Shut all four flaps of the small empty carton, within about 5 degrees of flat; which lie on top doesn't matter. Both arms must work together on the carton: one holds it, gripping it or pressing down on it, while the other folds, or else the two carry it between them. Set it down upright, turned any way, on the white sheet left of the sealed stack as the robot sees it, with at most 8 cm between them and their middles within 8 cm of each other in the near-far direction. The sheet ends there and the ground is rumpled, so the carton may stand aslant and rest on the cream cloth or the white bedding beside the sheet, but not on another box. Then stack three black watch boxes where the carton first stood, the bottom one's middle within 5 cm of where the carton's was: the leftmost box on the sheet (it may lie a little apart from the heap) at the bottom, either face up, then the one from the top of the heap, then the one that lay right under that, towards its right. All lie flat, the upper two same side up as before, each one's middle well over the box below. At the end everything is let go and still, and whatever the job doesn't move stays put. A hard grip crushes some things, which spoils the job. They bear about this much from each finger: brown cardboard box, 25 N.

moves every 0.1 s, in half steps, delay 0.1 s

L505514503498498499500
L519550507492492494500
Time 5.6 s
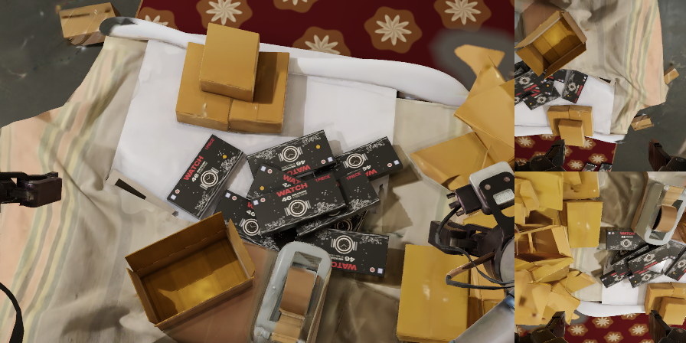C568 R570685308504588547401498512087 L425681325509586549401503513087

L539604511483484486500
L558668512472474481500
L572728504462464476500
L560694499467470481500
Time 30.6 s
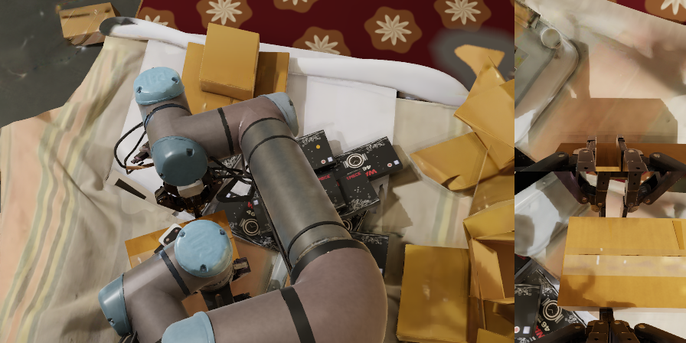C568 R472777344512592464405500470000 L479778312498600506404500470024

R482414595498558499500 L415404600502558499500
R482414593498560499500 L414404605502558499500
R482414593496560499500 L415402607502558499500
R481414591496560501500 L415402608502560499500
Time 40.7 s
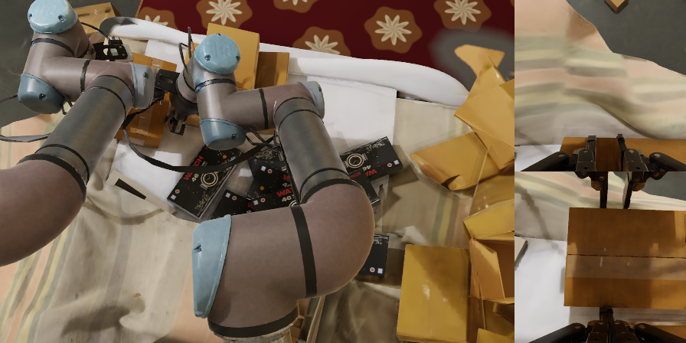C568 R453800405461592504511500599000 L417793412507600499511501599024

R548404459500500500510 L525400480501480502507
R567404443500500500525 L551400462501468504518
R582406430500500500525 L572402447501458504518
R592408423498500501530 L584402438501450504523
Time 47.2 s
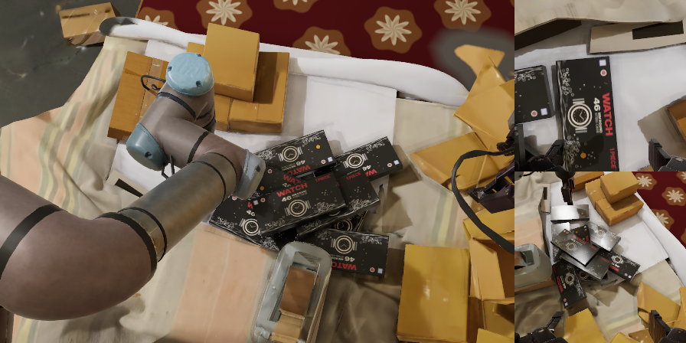C568 R588718341469593522559500581087 L471797384497600502419496558087

L520560482500486500500
L510532491500492500500
L505516494
L501510498
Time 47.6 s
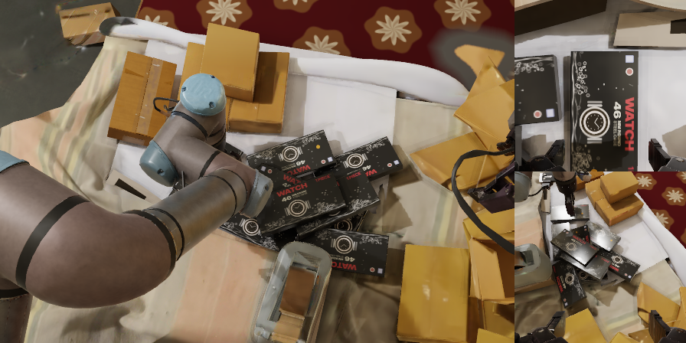C568 R588718341470593522559500581087 L474806382496600502414496551087

L502506499
L500504500
hold
hold
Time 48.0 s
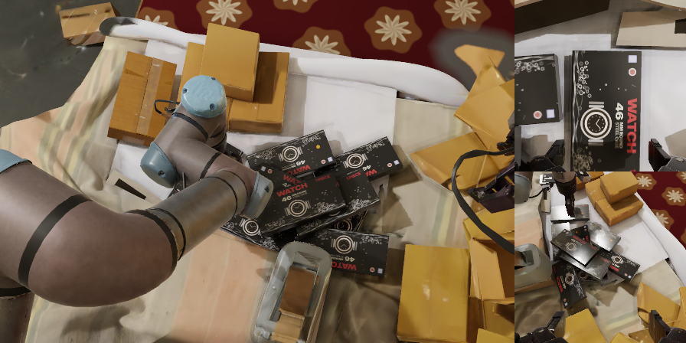C568 R588718341470593522559500581087 L474807382496600502414496551087

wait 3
L500506500
L500514500501502504500
L500520500
L500524500
L500528500
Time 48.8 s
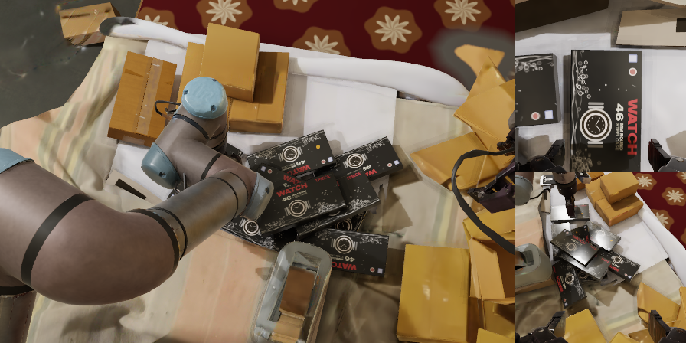C568 R588718341470593522559500581087 L474808382496600502414495551087

L500530500
L500534500
L500534500
L500530500
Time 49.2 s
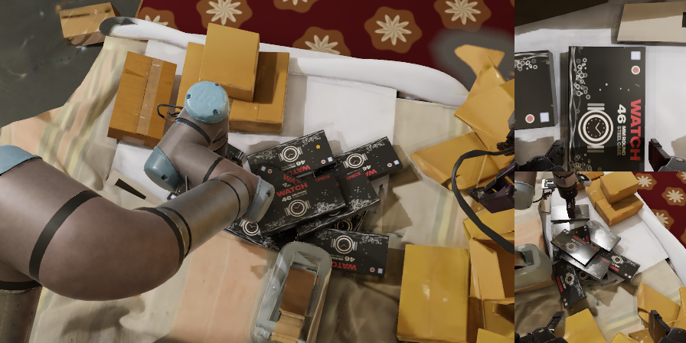C568 R588718341469593522559500581087 L474812382495600502414494551087

L500526500
L500520500
L500514500
L500508500500500500460
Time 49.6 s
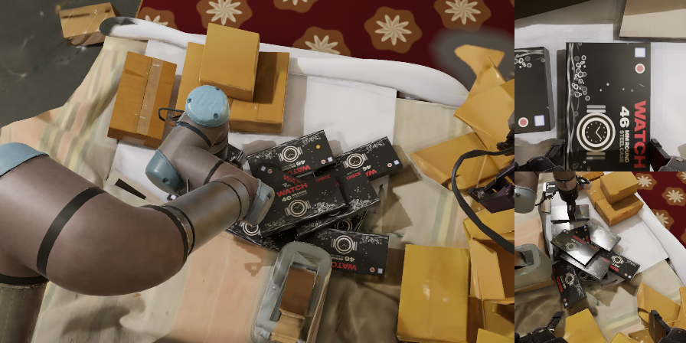C568 R588718341469593522559500581087 L474815382495600502414494551087

L500504500500500500460
L500502500500500500460
hold
L500500500500500500460
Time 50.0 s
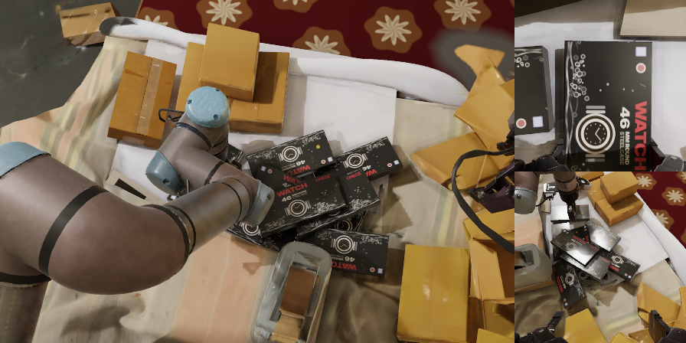C568 R588718341469593522559500581087 L474816382495600502414494551081

L500500500500500500460
L500500500500500500460
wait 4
L500492500
L500486500
L500456500
L500426500
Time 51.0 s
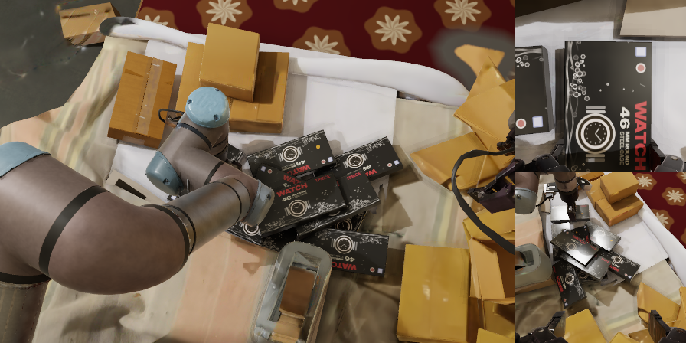C568 R588718341469593522559500581087 L474816382495600502414494551081

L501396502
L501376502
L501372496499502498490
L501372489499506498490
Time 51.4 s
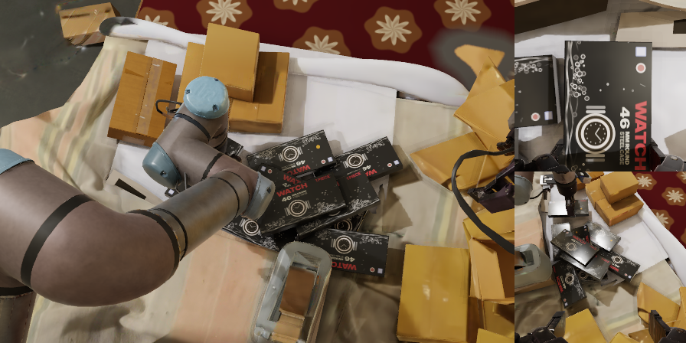C568 R588718341469593522559500581087 L474804382495600502414494551081

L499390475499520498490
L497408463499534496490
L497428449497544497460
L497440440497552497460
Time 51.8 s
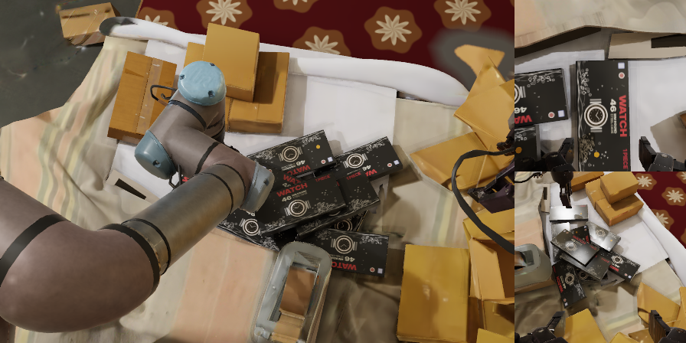C568 R588718341469593522559500581087 L474791379496600502420496559063

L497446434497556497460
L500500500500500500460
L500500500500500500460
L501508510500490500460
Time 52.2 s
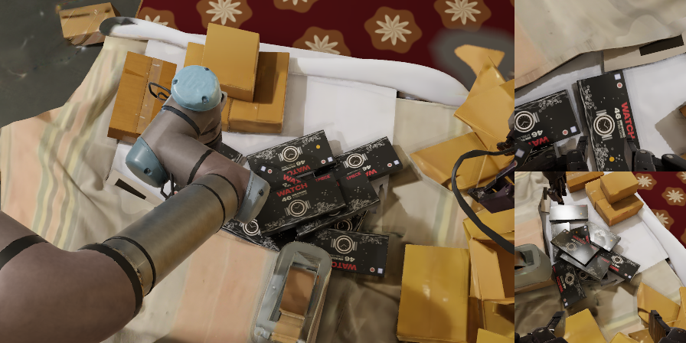C568 R588718341470593522559500581087 L474787374497600501428497570025

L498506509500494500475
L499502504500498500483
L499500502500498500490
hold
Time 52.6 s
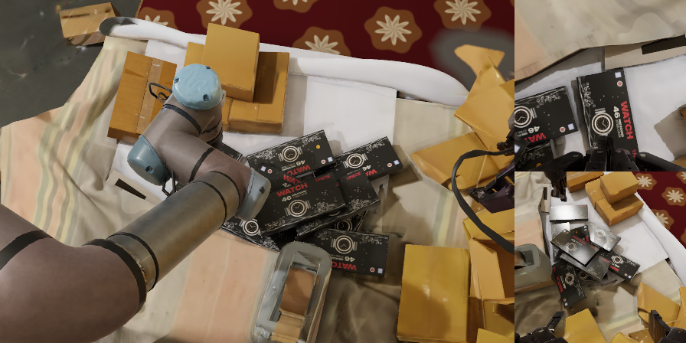C568 R588718341470593522559500581087 L474788375497600501427497568000

hold
hold
hold
L499510504500496500539
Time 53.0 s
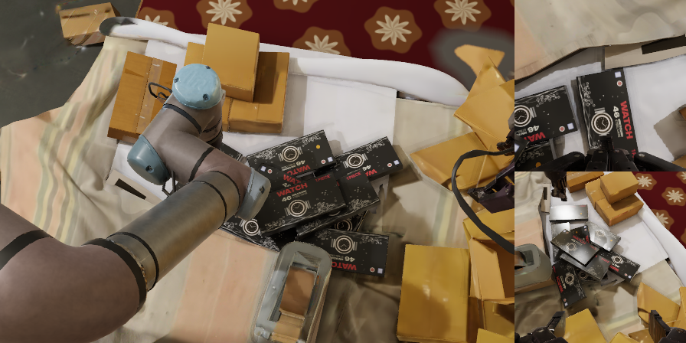C568 R588718341470593522559500581087 L473788375497600501426497568000

L500520508500492500539
L501528512500490500539
L500534515502486499540
L501538516502484499540
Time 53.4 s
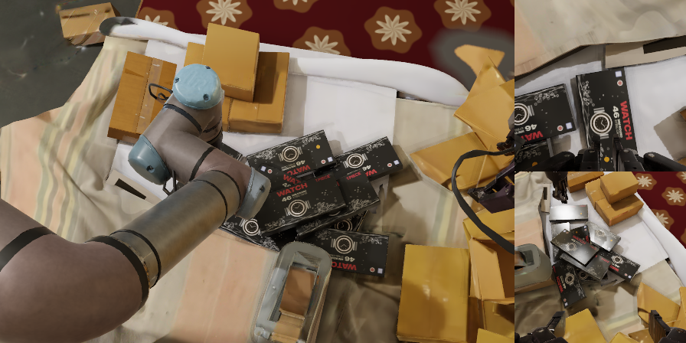C568 R588718341470593522559500581087 L473790376497600501424497565031

L501538516502484499530
L501538516502484501540
L501536516501486502540
L501536516501486502529
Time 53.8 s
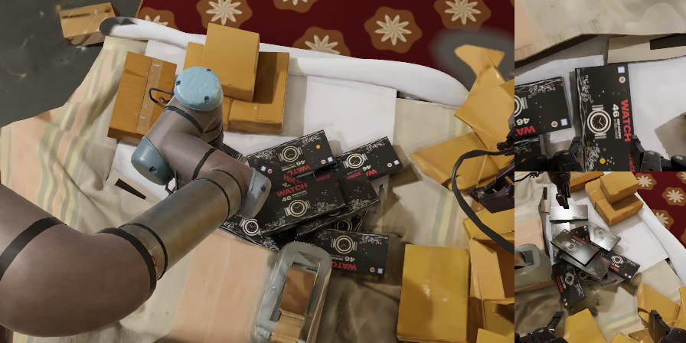C568 R588718341470593522559500581087 L474795378497600502420496560060

L500530515500488500523
L501528512500490500512
L500526508500492500507
L502526506500494500505
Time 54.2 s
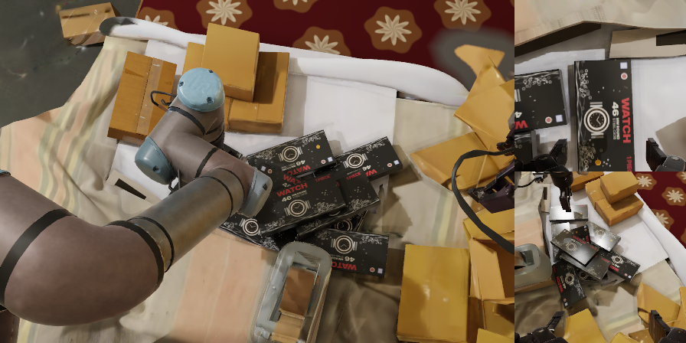C568 R588718341470593522559500581087 L474799380496600502417496556083

L502524506
L501522504
L501520504502496499500
L501516504
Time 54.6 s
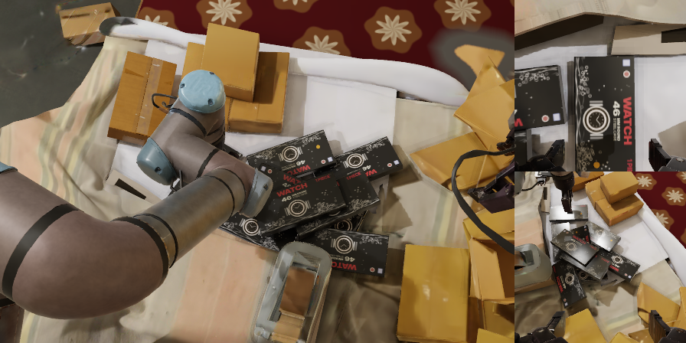C568 R588718341470593522559500581087 L474801380496600501416496554087

L499516504
L499516502
L498516501
L498514501
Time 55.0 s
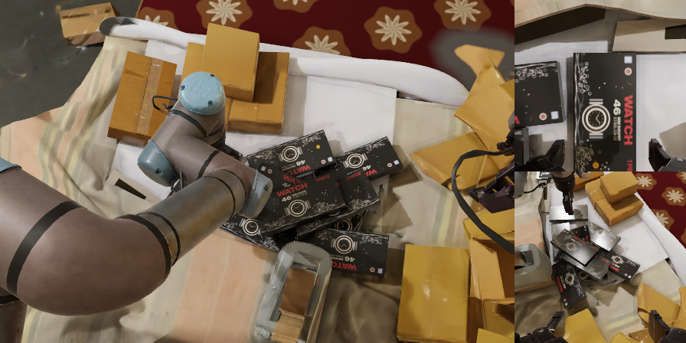C568 R588718341470593522559500581087 L474803381496600502415496553087

L498512501
L498512501500498500500
L500512500
L500510500
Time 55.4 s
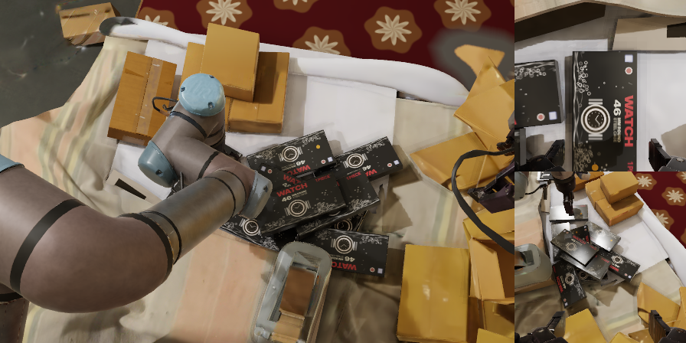C568 R588718341470593522559500581087 L474804381496600502415496553087

L500510500
L500510500
L500510500
L500510500
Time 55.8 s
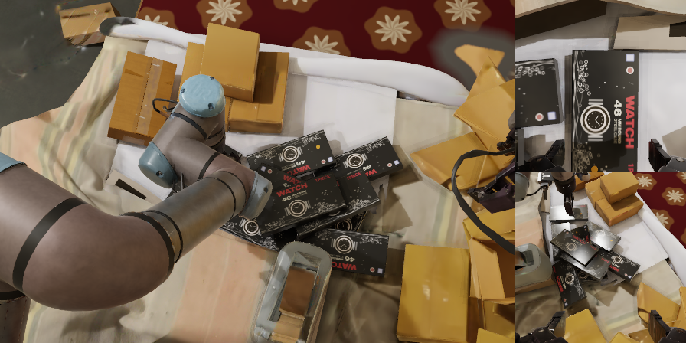C568 R588718341470593522559500581087 L474805381496600502415496552087

L500510500500498500500
L500510500
L501508502
L501506502
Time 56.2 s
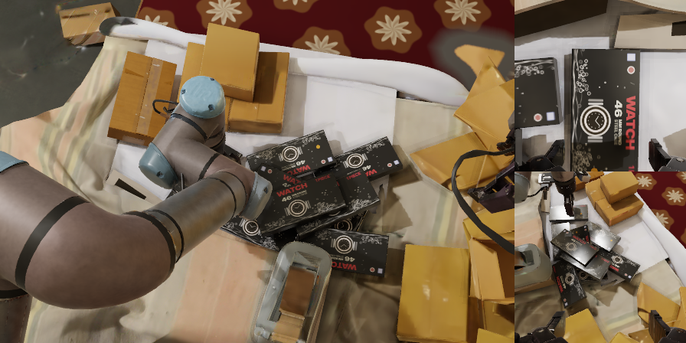C568 R588718341470593522559500581087 L474807381496600502414496552087

L501504502
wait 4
L501508498499502502500
L501516496
L501522496
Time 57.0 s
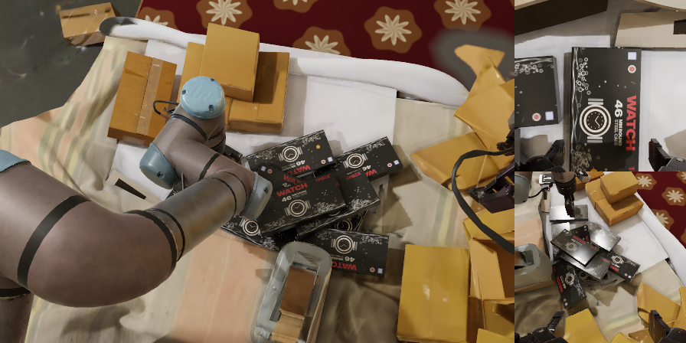C568 R588718341470593522559500581087 L474807381496600502414496551087

L501526496
L499528498
L499532498
L499534498
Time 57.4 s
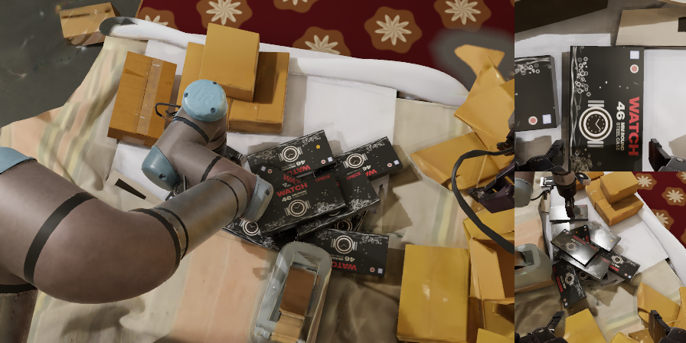C568 R588718341470593522559500581087 L474811381496600502415495552087

L499534498
L498530499
L498526499
L498520499
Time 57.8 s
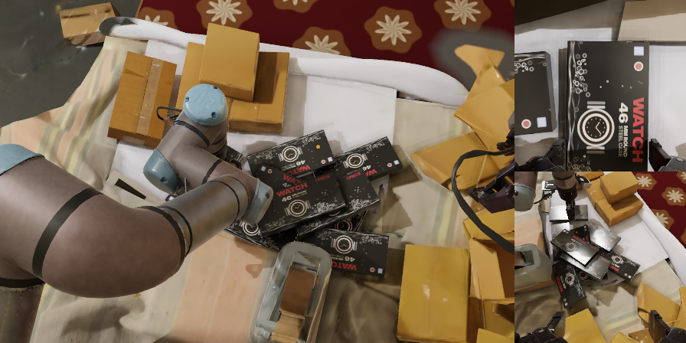C568 R588718341470593522559500581087 L474814381496600502415495552087

L498514499
L498510499501500502460
L499506498501500502460
L499502498501500502460
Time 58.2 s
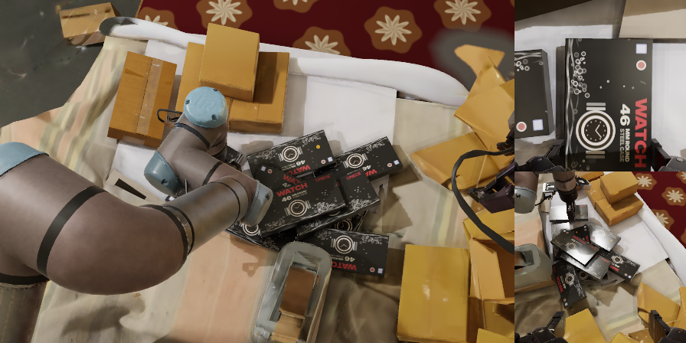C568 R588718341470593522559500581087 L473816381495600502415495552087

hold
L499502498500500500460
L499500498500500500460
L499500498500500500460
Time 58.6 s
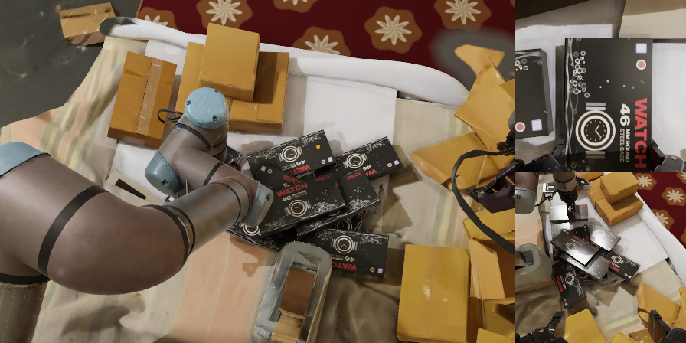C568 R588718341470593522559500581087 L473816381495600502415494552081

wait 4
L500494500
L502486501
L502456501
L503428503
L504396507
L505376509
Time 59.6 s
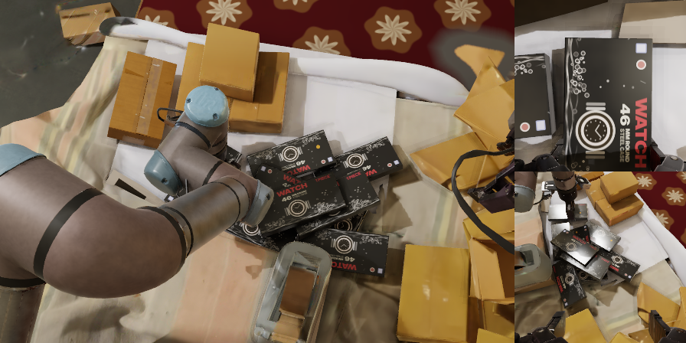C568 R588718341470593522559500581087 L473813381494600502415494552081

L504372501499504498490
L503372495499506498490
L502390479499520498490
L500408465499534496490
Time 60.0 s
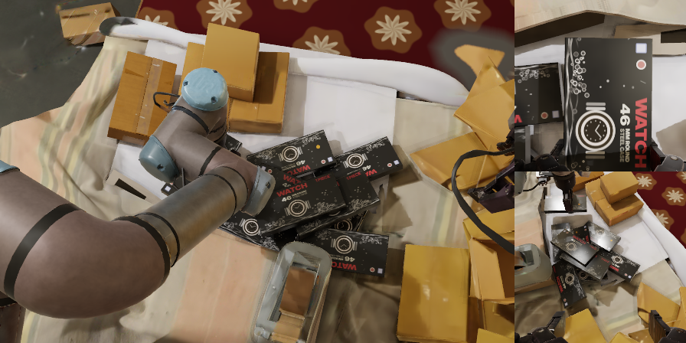C568 R588718341470593522559500581087 L474799381495600501415495553081

L498426451499546496490
L497438440496552495490
L495444435496556495490
L497448432496558495490
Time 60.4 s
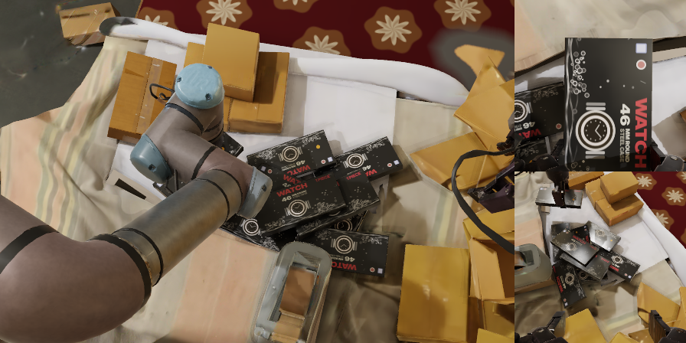C568 R588718341470593522559500581087 L473788374497600501427497569081

L496450430496558495490
L496452430496558495490
L497462447499544496490
L498474465499530498490
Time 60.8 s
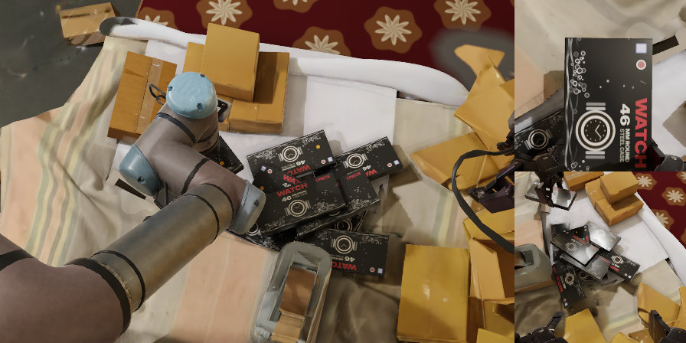C568 R588718341470593522559500581087 L473783366499600500446499584081

L499482482499518498490
L500490492499508498490
L499492496
L499494498
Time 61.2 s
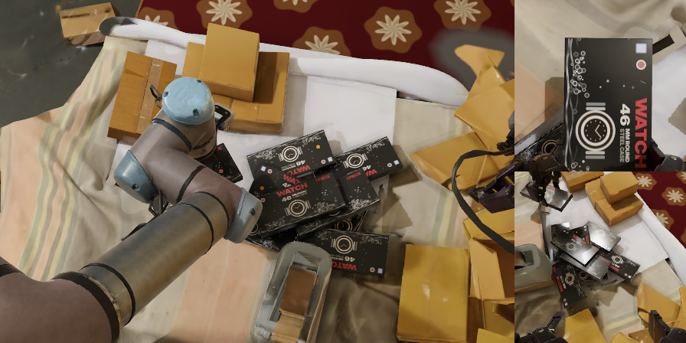C568 R588718341470593522559500581087 L473781364499600500452500588081

L500496500
hold
hold
hold
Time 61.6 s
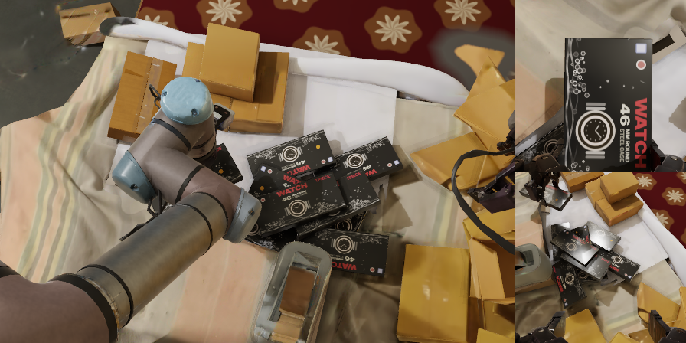C568 R588718341470593522559500581087 L473781363500600500452500588081

hold
L507506481
L521522429501502502490
L531544357
L531564287500506500490
L518574242500506500490
L507560289
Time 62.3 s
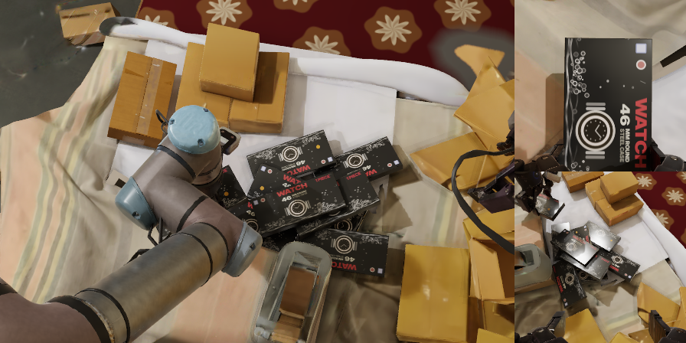C568 R588718341470593522559500581087 L476786345499600500453500588081

L491554300
L483542344498504501490
L484530390
L488518431
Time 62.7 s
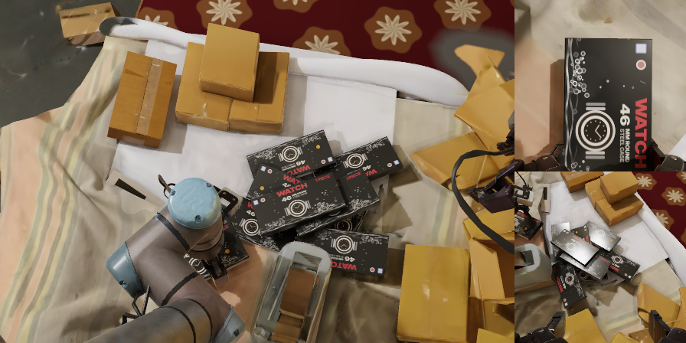C568 R588718341470593522559500581087 L476792323499600499454500589081

L493510462
L497506482
L500502492
L501502496
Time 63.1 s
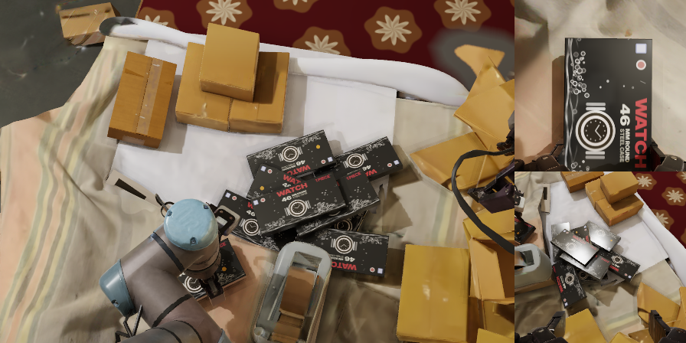C568 R588718341470593522559500581087 L475794318499600499455501589081

hold
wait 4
L498506501
L498512501
L498516501
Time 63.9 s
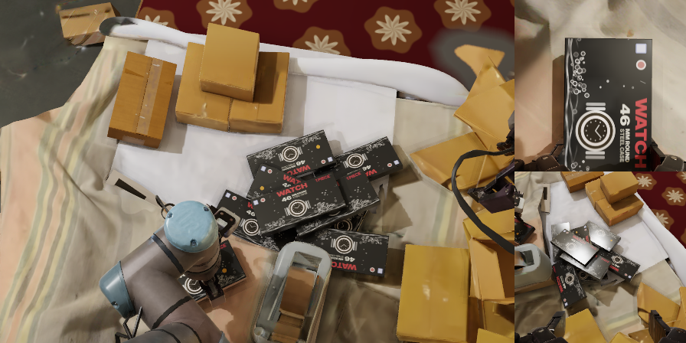C568 R588718341470593522559500581087 L475794318499600499455501589081

L498520501
L498518501
L498516501
L498510501500500500514
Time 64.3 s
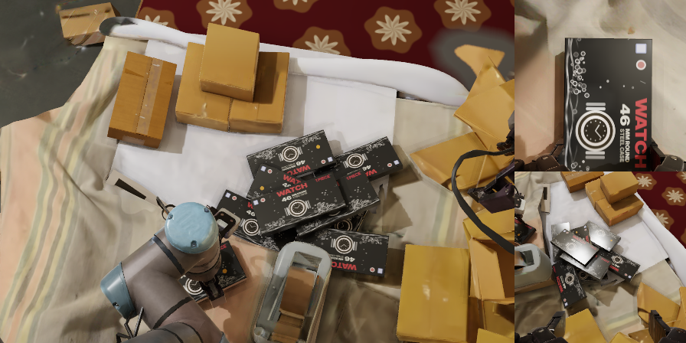C568 R588718341470593522559500581087 L475796318499600499455501589081

L498506501500500500506
L498504499500500500506
L498502499500500500506
L498502499500500500505
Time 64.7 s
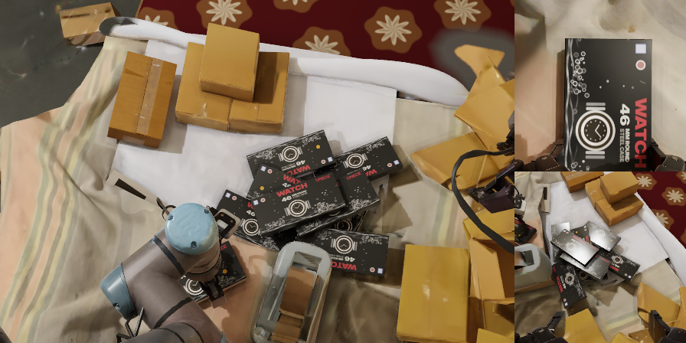C568 R588718341470593522559500581087 L475797318499600499455501589085

hold
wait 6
L500490500
L500480500
L504450507
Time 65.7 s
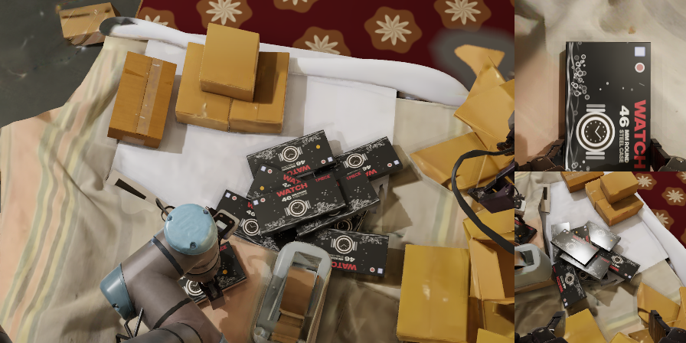C568 R588718341470593522559500581087 L474797318499600499455501589087

L507424517499502498500
L520406553500508492500
L530396587498512486500
L541394617498518480500
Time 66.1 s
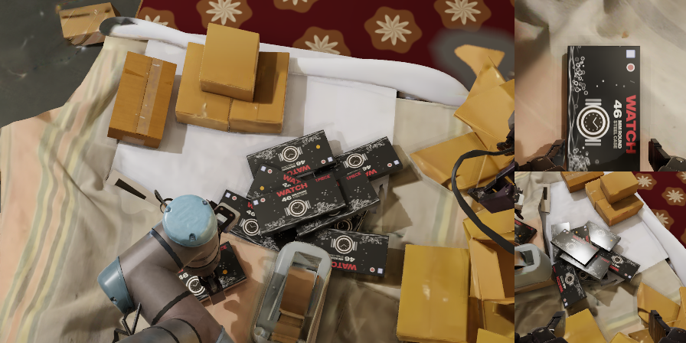C568 R588718341470593522559500581087 L475789320500600499456501590087

L547392636497520476500
L537416610499516482500
L536418615498518480500
L538416620498518480500
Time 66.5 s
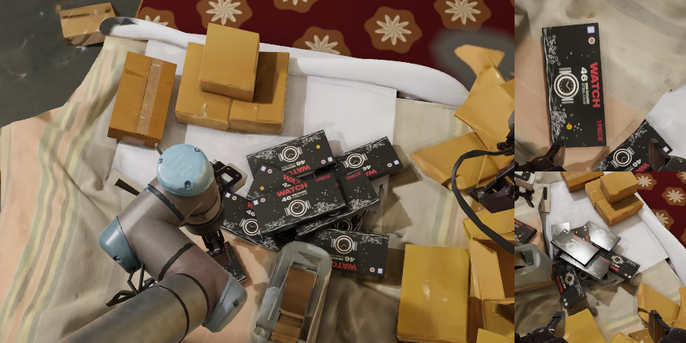C568 R588718341470593522559500581087 L481776336509600497464506593087

L530434595497514484500
L522452568499510488500
L512472540500506494500
L506486521
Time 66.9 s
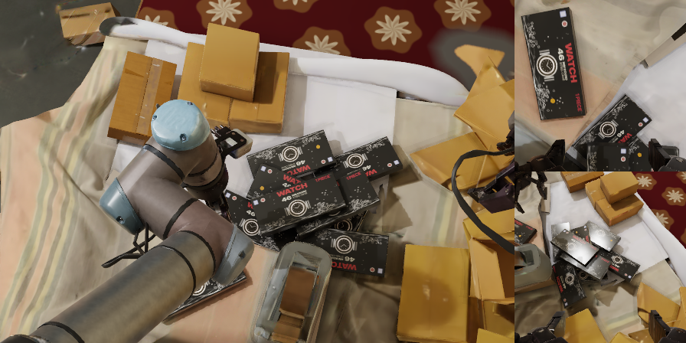C568 R588718341470593522559500581087 L484769346516599496470509595087

L503494510
L502498506
hold
hold
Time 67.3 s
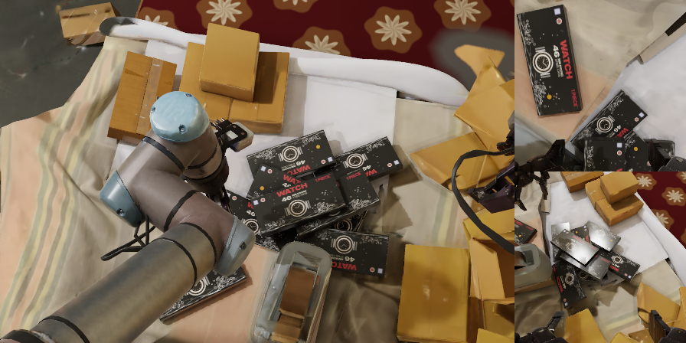C568 R588718341470593522559500581087 L485768348516599496471509595087

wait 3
L521512506
L574540526
L643582545
L702624557
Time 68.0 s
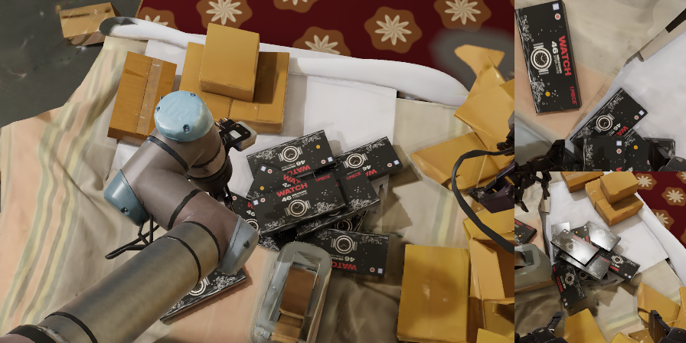C568 R588718341470593522559500581087 L488770349516599496470509595087

L674608547
L682622538
L649606525
L608580514
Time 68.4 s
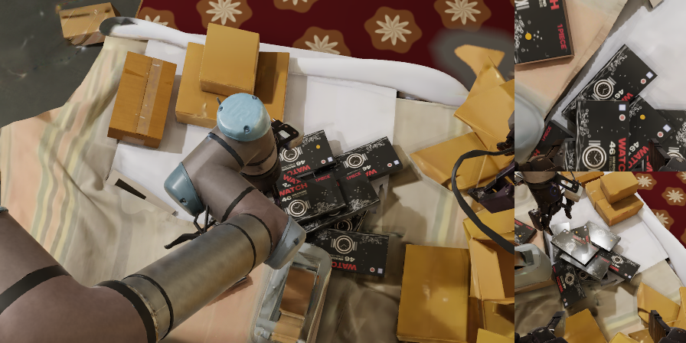C568 R588718341470593522559500581087 L509783355516599496470509595087

L569552507
L538530503
L519514501
L509506502
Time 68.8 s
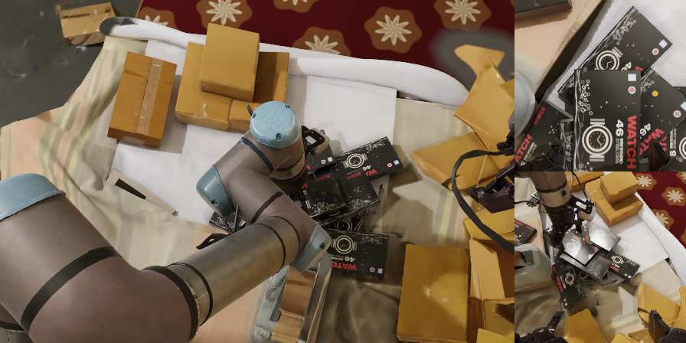C568 R588718341470593522559500581087 L520791356516599496470509595087

L504502501
hold
hold
hold
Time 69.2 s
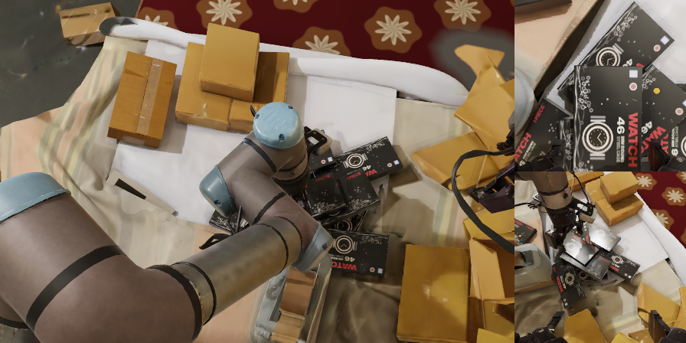C568 R588718341470593522559500581087 L520792356516599496470509595087

hold
L500510500498500499500
L500518500
L502524499
L502526501
L502530501
L504532499
